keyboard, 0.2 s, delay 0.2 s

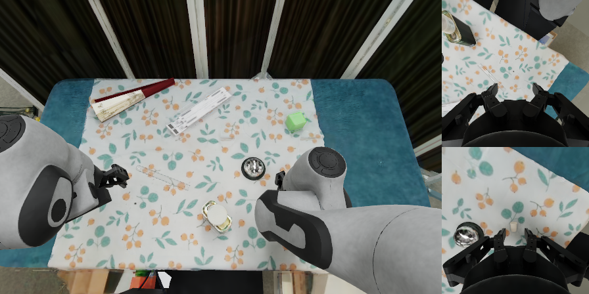R 201 756 155, 0 100 -1, 42 -1 -91, 45. L -287 606 142, 0 100 0, -88 0 -48, 82. Camera 818, 0 92 40, 100 0 0

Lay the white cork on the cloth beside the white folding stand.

R> f5
